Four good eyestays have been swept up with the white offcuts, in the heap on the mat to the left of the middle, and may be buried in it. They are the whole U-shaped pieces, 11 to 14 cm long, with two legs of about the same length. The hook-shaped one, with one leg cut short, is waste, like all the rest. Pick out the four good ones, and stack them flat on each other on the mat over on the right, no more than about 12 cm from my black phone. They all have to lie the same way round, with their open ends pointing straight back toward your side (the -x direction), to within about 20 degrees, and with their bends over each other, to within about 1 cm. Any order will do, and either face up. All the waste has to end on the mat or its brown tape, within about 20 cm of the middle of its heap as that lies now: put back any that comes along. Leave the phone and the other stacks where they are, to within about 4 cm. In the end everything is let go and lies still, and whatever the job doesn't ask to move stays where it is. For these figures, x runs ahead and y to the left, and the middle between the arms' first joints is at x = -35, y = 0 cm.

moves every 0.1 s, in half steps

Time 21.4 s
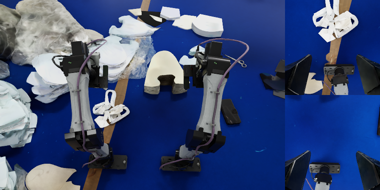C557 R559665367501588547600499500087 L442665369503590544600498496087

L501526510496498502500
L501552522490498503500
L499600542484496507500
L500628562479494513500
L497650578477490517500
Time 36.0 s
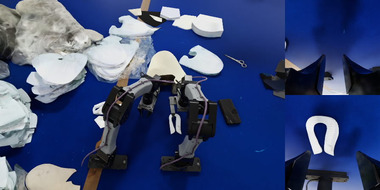C557 R550729360496600502600504504087 L497730365498599490594498465033

R458512491493518491500 L363472545505562486500
R485512491493514491500 L361472545505562486500
R502508496495512492500 L361474543505564488500
R504508498497506492500 L361476541505564488500
R504506498497504492500 L361474539503564488500
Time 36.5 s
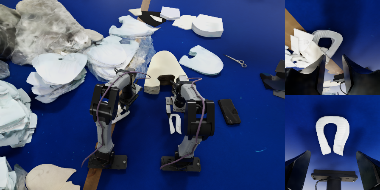C557 R547730360497600501600503498087 L468730375502599489581491442033

R504506498497504492500 L359474537503564490500
R502506498496502494500 L359474537501564490500
L359472539499566492500
L361478537497566492500
L360488529490566493500
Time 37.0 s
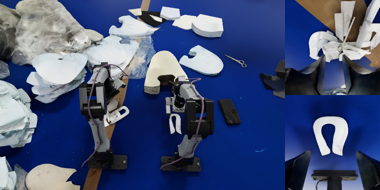C557 R547731359500600499600500496087 L438728385505600492561491421033

L385502517488558495500
L409512510488552495500
L452508497488540497500
L481498491490528499500
L497488488492520501500
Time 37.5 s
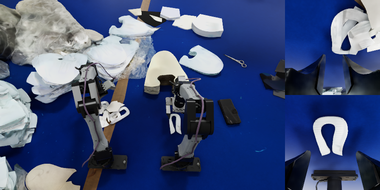C557 R547731359500600499600500496087 L423732389507599490545487411033

L501482488492514501500
L501482488492510501500
L503482486492508501500
L503486488494508502500
L503492488494506502500
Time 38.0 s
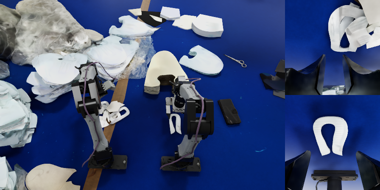C557 R547731359500600499600500496087 L423731388507599487541485410033

L502494494
L502494498
L500496502
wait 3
R496510506500496498500 L492504497510496503500
R489522509500492498500 L482508493516496507500
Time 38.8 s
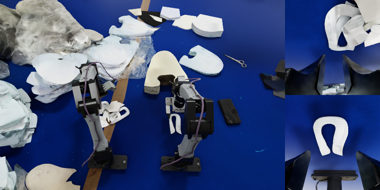C557 R546731359500600498600500497087 L424731386506599485539484409032

R489532511502494500500 L479520491521494509500
R495538512 L474522500527494512500
R501540508 L473522518529494510500
R502546502 L474524524526494508500
R502548500 L480516527522496505500
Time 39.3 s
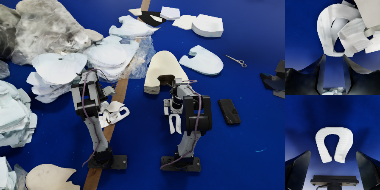C557 R545737360500600498600500499087 L423736383503599490541489409032

R502546502 L485508521518496505500
R502534502 L487502517514496503500
R502522504 L487500513512496503500
R502512502 L489500509512498503500
R502510502 L489500509510498503500
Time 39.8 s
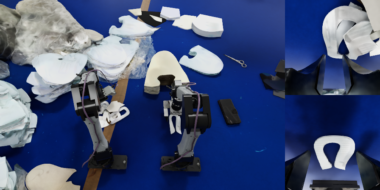C557 R545741360500600498600500499087 L422738385503600493541492409032

R502510502 L490498507510498503500
R502510502 L491492509508498503500
R502510502 L495492508506498502500
R502510502 L498496504
R502510502
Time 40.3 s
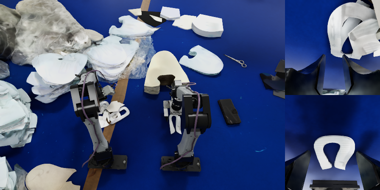C557 R545741360500600498600500499087 L421737386501600497542497409032

R502510502
R502510502 L504508496
R502510502 L508516497
R502510502 L508522497
R502510502 L506526500
R502510502 L504520502
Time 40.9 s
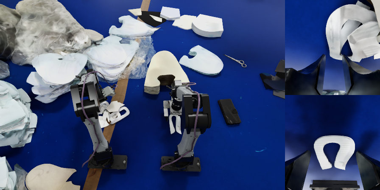C557 R545741360500600498600500499087 L421739385501600497542497409032

R502510502 L504516502
R502510502 L504514500
R502510502 L504514496
R502510502 L506514496
R502510502 L504514494
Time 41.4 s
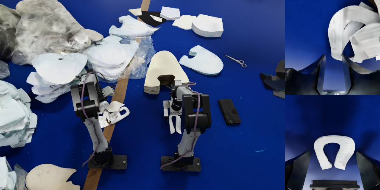C557 R545741360500600498600500499087 L420739386501600498542498409032

R502510502 L504514494
R502510502 L504514496
R502510502 L504512496
R502510502 L504512496
R502510502 L502508498
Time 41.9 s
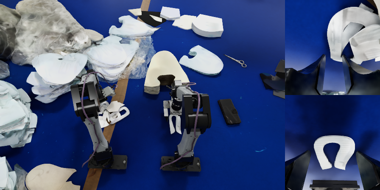C557 R545741360500600498600500499087 L421740386501600497543497410032

R502510502 L502506498
R502510502 L502506498
R502510502 L502506498
R502510502 L502506498
R502510502 L502506498
R502510502502500498460 L502506498498502498467
R502510502502500498460 L500506498498500498467
R502510500502500500473 L500506502500502498483
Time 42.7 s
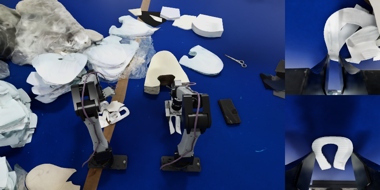C557 R545741360500600498600500499068 L421740385500600496543496410017

R502512500502500500478 L498506506502502498484
R502510498502500500478 L500506504502502498484
R502510496500500500478 L500506504
R502492496 L500486504515502515490
R502474498 L500466504526502532490
R502456498 L502450500537500545490
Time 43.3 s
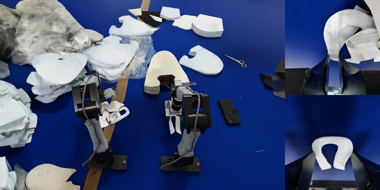C557 R545741360500600498600500499068 L422740384492600500541504409016

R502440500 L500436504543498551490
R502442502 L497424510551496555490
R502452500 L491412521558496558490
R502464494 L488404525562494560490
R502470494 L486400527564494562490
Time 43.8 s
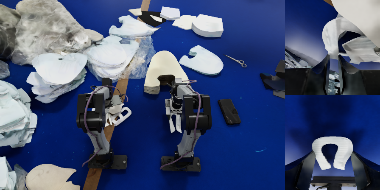C557 R545737361500600498600500499068 L426735379464591519531531410016

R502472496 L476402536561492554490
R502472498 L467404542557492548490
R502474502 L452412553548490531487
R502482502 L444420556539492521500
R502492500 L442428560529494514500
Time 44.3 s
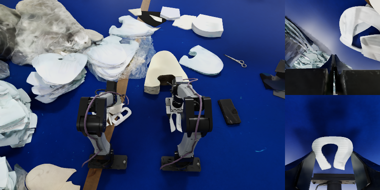C557 R545734361500600499600500499068 L422730383447578533524551417000

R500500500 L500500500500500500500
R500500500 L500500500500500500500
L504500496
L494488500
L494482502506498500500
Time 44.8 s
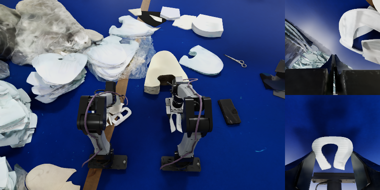C557 R545733360500600499600500499068 L421732383447578532523550416000

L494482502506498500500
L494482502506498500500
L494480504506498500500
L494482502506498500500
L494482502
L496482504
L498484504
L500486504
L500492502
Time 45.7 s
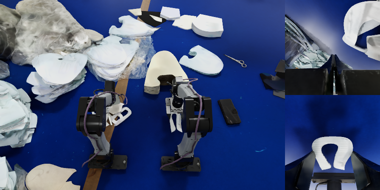C557 R545733360500600499600500499068 L421730383446578533524552418000

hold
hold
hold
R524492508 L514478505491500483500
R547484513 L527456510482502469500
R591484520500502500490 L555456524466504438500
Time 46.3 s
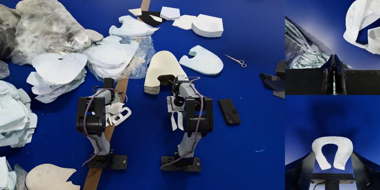C557 R549731363500600502600500499068 L422726385453583530527546416000

R623494518 L578472527453506415500
R639506513492500501490 L584514507446506412537
R640514511488496501490 L584564479437508418537
R636516511488494503490 L567580452444508442527
R633512515490494503490 L551556455460506461500
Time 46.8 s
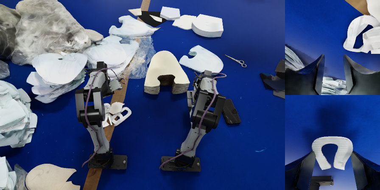C557 R579729371502600504600498493068 L431724391490599513539516409036

R633522513490494503490 L534528470477504478500
R632534511490494505490 L523518487487504485500
R606548503488494505490 L516514495491504489500
R580554497488494507490 L514514497491502491500
R537554490490494507490 L510514499492502493500
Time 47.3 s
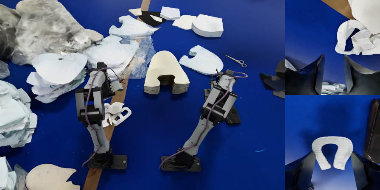C557 R604734376503600504600497492068 L434725389496600508539509408036

R511554489490494507490 L506514496492502495500
R495542488492496505490 L504510496
R495536490494498506490
R495532492494498506490
R495532490494500506490
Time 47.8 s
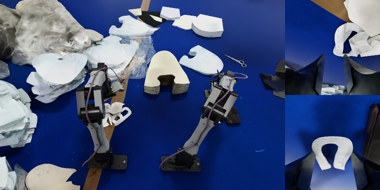C557 R605736375502600502600498495068 L434727388498600505538505408036

R495532490494500506490
R495532490494500506490
R495528492496500504490
R495518492
R496508494
